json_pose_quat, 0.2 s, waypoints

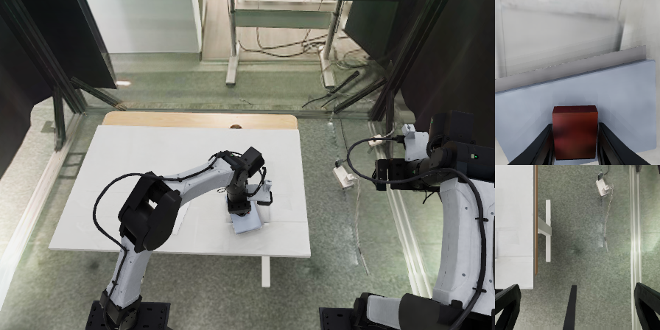R 274 -349 305, 45 1 -90, 1 -100 -1, 98. L 319 18 37, 0 -13 -99, -99 -11 1, 37. Camera -109 -2 903, 57 1 -82, 3 -100 1
{"right": {"position": [0.274, -0.349, 0.305], "rotation": [0.005, -0.973, -0.003, -0.229], "gripper": 0.098}, "left": {"position": [0.319, 0.018, 0.037], "rotation": [0.047, 0.742, -0.667, 0.044], "gripper": 0.037}}

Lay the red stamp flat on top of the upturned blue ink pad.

{"left": {"position": [0.318, 0.019, 0.041], "rotation": [0.046, 0.743, -0.666, 0.045], "gripper": 0.049}}
